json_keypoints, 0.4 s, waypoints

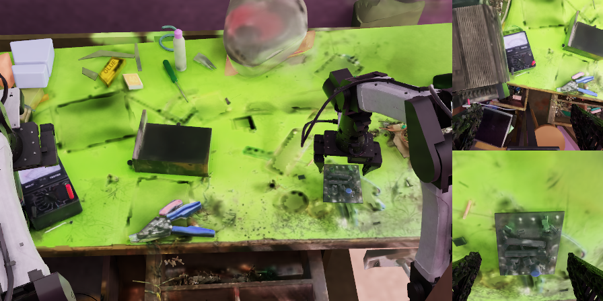R 349 -258 42, 0 0 -100, -27 -96 0, 94. L 279 356 314, 47 -1 -88, 1 -100 2, 94. Camera -331 129 1040, 61 -11 -78, -18 -98 0
{"right": {"points": [349.1, -257.8, 161.7, 364.1, -203.5, 41.6, 333.5, -312.8, 41.9]}, "left": {"points": [222.7, 357.8, 420.2, 279.7, 299.3, 315.4, 278.0, 413.3, 312.9]}}

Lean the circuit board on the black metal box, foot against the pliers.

{"right": {"points": [350.6, -262.0, 144.6, 364.4, -208.8, 23.7, 333.6, -318.4, 25.6]}, "left": {"points": [222.6, 357.8, 420.2, 279.6, 299.3, 315.4, 277.9, 413.3, 312.9]}}
